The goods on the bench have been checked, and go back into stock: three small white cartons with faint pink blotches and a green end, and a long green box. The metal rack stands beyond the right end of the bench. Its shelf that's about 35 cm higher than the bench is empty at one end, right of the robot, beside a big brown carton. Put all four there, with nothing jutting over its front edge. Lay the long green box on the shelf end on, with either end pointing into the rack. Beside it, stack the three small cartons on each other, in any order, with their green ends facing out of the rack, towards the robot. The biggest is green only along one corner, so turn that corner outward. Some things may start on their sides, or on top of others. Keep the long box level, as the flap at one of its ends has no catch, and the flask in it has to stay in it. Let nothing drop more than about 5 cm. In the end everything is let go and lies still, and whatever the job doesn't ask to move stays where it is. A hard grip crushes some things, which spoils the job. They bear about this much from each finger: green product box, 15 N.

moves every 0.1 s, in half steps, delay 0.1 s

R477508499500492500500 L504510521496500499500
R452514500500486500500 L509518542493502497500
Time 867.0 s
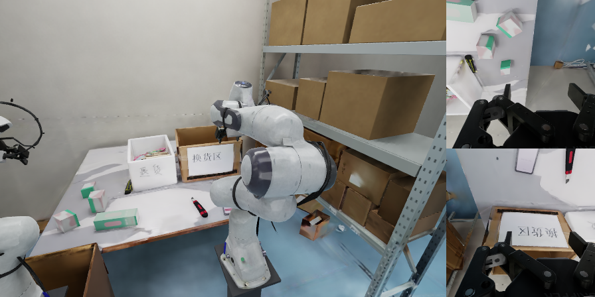C524 R507610506485589544405500468089e540565360 L296607438485587548405501468089e355564300

R425522500500478500500 L514528568486502497500
R404526502502472501500 L519534592485502494500
R397530504501470503500 L521532603481502493500
R395530505501470503500 L520532611482502491500
R396530506501470503500 L519532613482500491500
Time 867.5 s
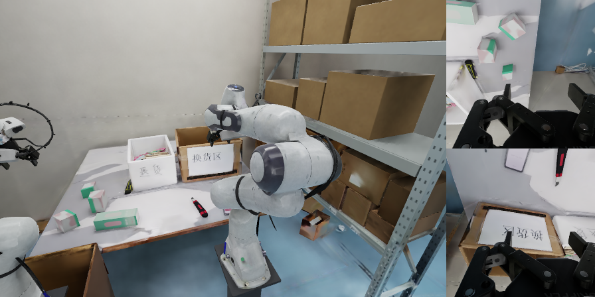C524 R492615505479589542411501454089e545563365 L299614448487591540405499470089e350555310

R395530505501470503500 L519530613482500491500
R416522505501476503500 L516522593486500492500
R417524503499476502500 L518524589486500492500
R413524502501474503500 L520526590486500492500
R402524502501470503500 L525530594486500492500
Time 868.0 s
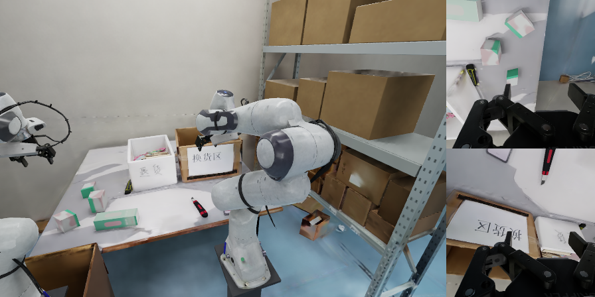C524 R477620505473588538420501440089e548557374 L301620463490595530404499471089e344543330

R417520503500476504500 L523524583488500493500
R414522500499476504500 L525532581486500492500
R411522501499474502500 L528538580482500491500
R403524500499472502500 L534544583480500490500
R418518501499476504500 L530536570482500491500
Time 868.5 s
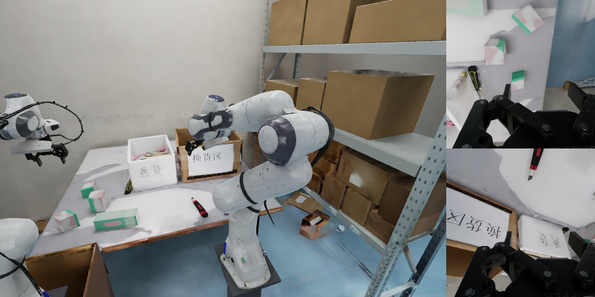C524 R462626504467588534431501428089e548551384 L305628476493597522404499472089e339539348

R414520500499476504500 L533542567481500493500
R413522497499474504500 L537548564480500492500
R405524494500472504500 L543554565478500491500
R420520496499476504500 L538544554481500493500
R418524495499476504500 L540550551480500492500
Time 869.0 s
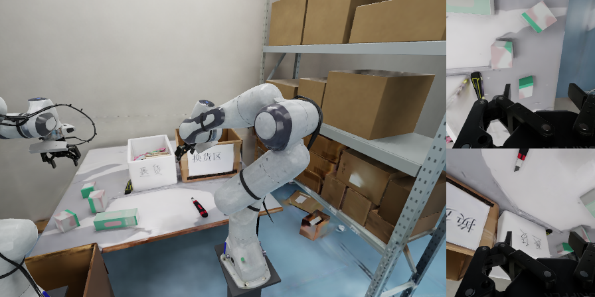C524 R447631501462588528443501418089e546546396 L310638486496599511403499474089e336539366

R417526492499476504500 L542556545480498492500
R408528487499472504500 L547564543478498491500
R422524490499478504500 L541552536481498493500
R421526488499478504500 L544556535480500492500
R419528487500476504500 L547558534480500492500
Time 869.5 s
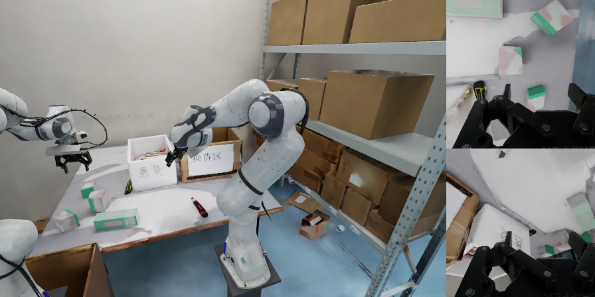C524 R434637497458588521456501410089e541542407 L317649492499600499403499475089e334542381

R413532480500474504500 L551564534478500491500
R426526485499478502500 L544552531481498493500
R425530483499478502500 L540548529483498493500
R422532479499478502500 L537544526483498493500
R415534475500474504500 L538542524483498493500
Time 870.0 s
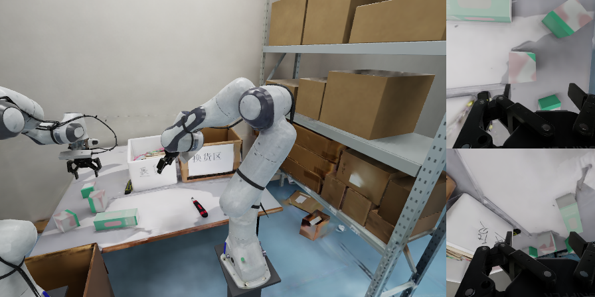C524 R422643491454588514471500404089e533539416 L323661496502599489403499477089e334547393

R428530480501480503500 L532532522487498495500
R427532479501480503500 L523518518491498496500
R426534475501478503500 L516504513494496498500
R419538470501476503500 L510494506497496497500
R432530477501480503500 L509490504
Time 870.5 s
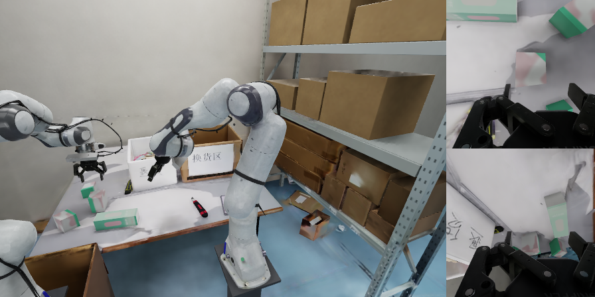C524 R410650483452588506486499401089e523539423 L326666498503599484403499477089e333550400

R430532476501480503500 L510490502
R426534475501480503500 L508490501
R419538470501476503500 L508492501
R430532476503482503500 L506494502
R428536475501480503500
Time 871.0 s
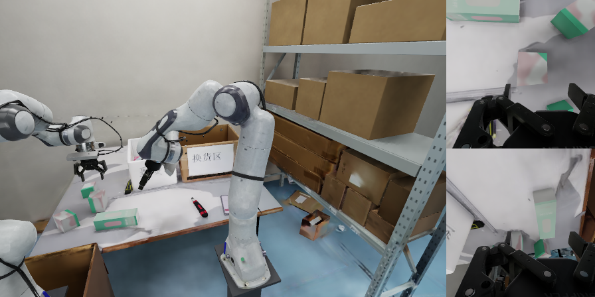C524 R399657476451587499500499400089e511539426 L327665498504598483403500476089e333550400

R428536475501480503500
R429534473501480503500
R431532472499480502500
R445522480499486502500
R451516482499488502500
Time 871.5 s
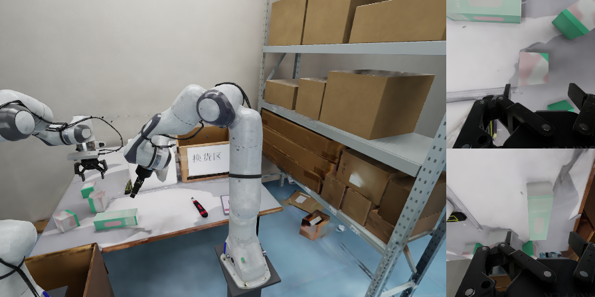C524 R389664471452587495512501401089e499541426 L328664498505598483403500475089e333550400

R457512483497490503500
R462510482497490503500
R466508484497492503500
R467506485497492503500
R469506485497494503500
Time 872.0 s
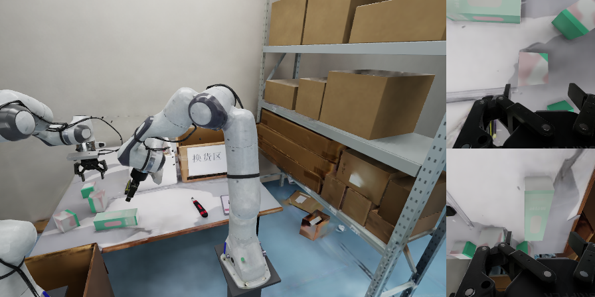C524 R384667468452588493517501402089e493543426 L327665498505598483403500475089e333550400

R469506485497494503500
R471506486497494503500
R473504487497494503500
R478502491496496505500
R481498494496498505500
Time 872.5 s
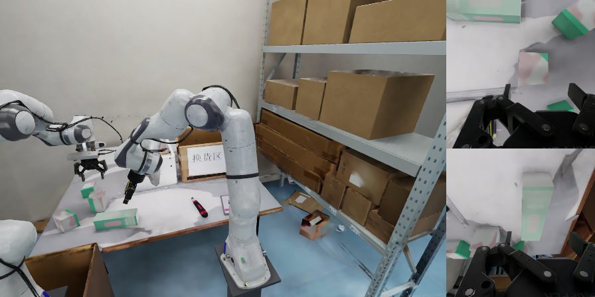C524 R382669466453588491520501402089e491544426 L327665498504598483403500475089e333550400

R484496496
R486496497
R486494497
R486496497
R490496498
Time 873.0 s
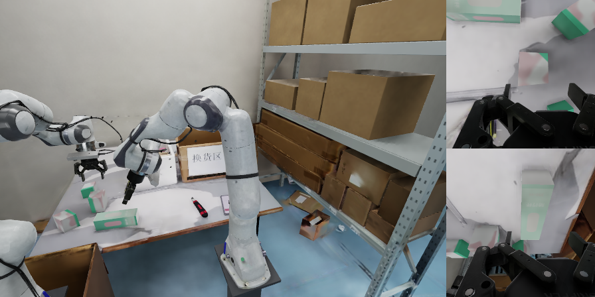C524 R381668466452587490521500402089e490544426 L327664498504598483403500475089e333550400

R493498501
hold
hold
hold
hold
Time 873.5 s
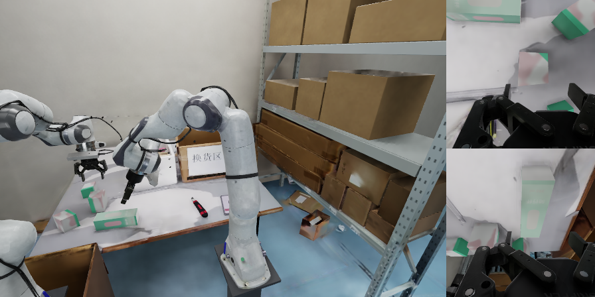C524 R380668466451587489521500402089e489545426 L327665498504598483403500475089e333551400

hold
hold
R495520496 L500526496
R488538493 L501550492
R479564494 L501578487
R471582497 L502596484
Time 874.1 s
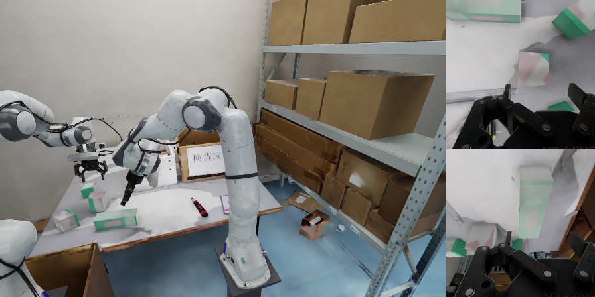C524 R379671464450586488521498402089e486546426 L328669498505598483403500475089e333552402

R470578501 L503588482
R464582505505502498500 L504586480
R461578506507504499500 L503576482
R467560508507504499500 L502556484
R468552509507504499500 L502548484
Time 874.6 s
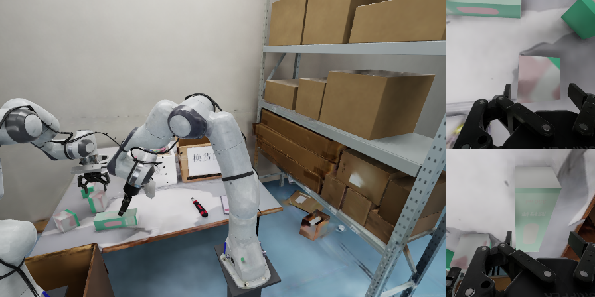C524 R373686462451586487522497402089e475553427 L328685496505598482403500475089e333555407

R472544510507502499500 L502540486
R474536511506502500500 L502536486
R482524512506502500500 L503524488
R484522513506502500500 L502520490
R488518513506502500500 L502514490
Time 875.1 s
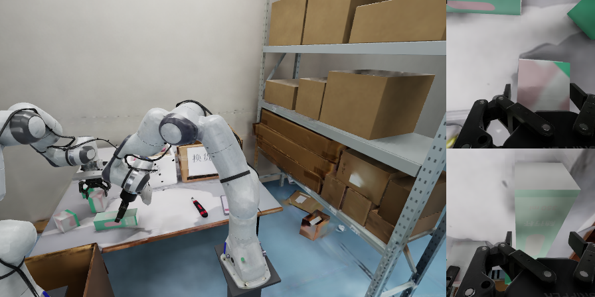C524 R369693461451586487522497402089e468558428 L328691495505598482403500475089e332557409

R489516511506502500500 L502514490
R489518511506502500500 L502514490
R491514511507502499500 L502512490
R493514512507502499500 L501508492
R494514510507504499500 L501504492
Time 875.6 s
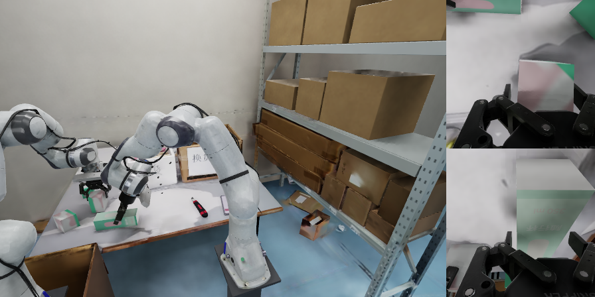C524 R367696461451586487522497402089e465561429 L328693494505598482403500475089e332558410

R494512510507504499500 L501502492
R496508509506502500500 L501502492
R498504510506502500500 L501502492
R499502513506502500500 L499500491
R501500513505502498500 L499498493
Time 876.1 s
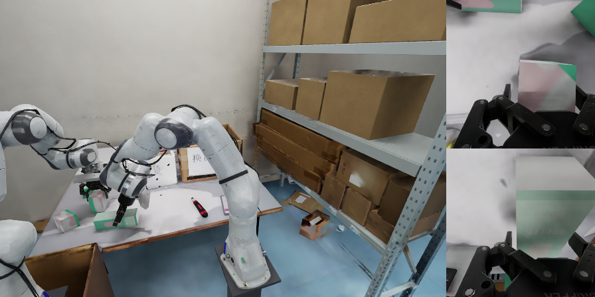C524 R366698461451586487521498402089e464562429 L329694494505598483403501475089e332558410

R502498512505502498500 L498494495
R503500510 L500492496
R502500505 L500492496
L499492497
L499494497
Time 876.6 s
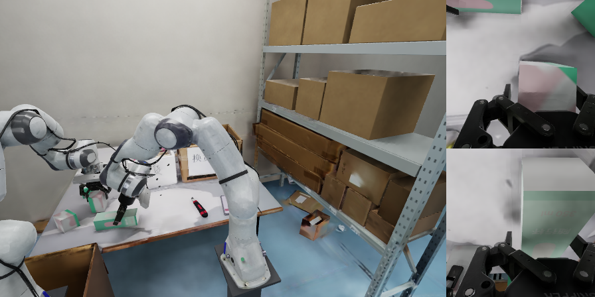C524 R366697463451586489520500402089e464562429 L329694494505598483403501475089e332558410

L499496497
hold
hold
hold
hold
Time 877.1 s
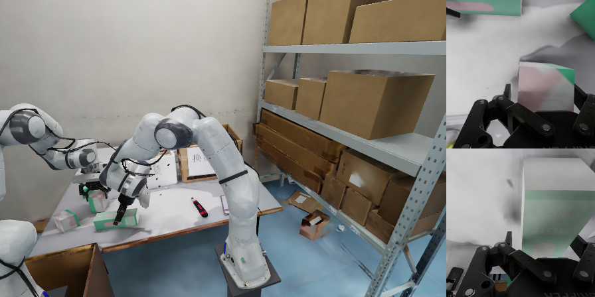C524 R366697463451587489521500402089e464562429 L329693493505598483403501475089e332557409

hold
hold
hold
hold
hold
R502500501500500500472 L497502501499500502460
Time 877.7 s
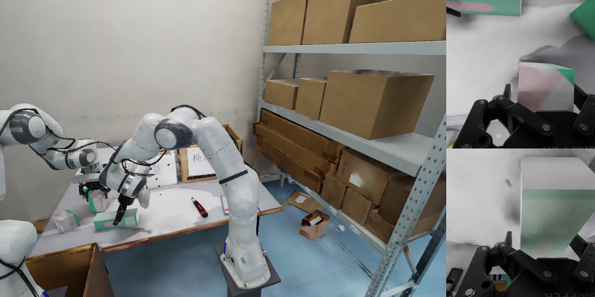C524 R366697462451587489521500402089e464562429 L329693493505598483403500475089e332557409

R502500501500500500472 L499502502499500502460
R502500501500500500473 L499502502500500500460
R502500501500500500490 L499502502498498499460
L499502502498498499460
L501502503498498499460
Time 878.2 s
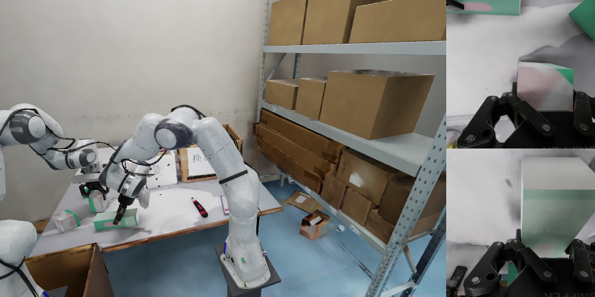C524 R366697462451587489521500402062e464562429 L328693493504598483403500476069e333557409

L501502503498498499460
hold
hold
hold
hold
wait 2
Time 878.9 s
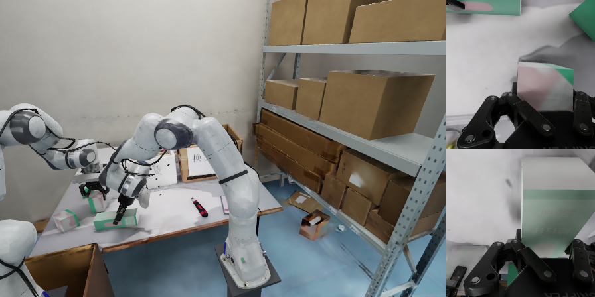C524 R366697462451587489521500402062e464562429 L328693493504598483403500475069e332557409

hold
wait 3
L502478501
L502454501
L506428500
L512410498
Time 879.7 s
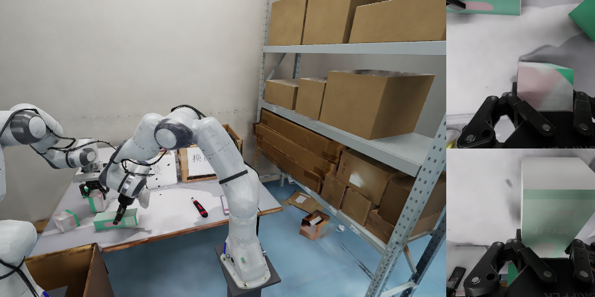C524 R366697462451587490521500402062e464562429 L328692494504598482403500475069e333557408

L516404493
L517408490503498499490
L517424485
L523442486503496499490
L528458485
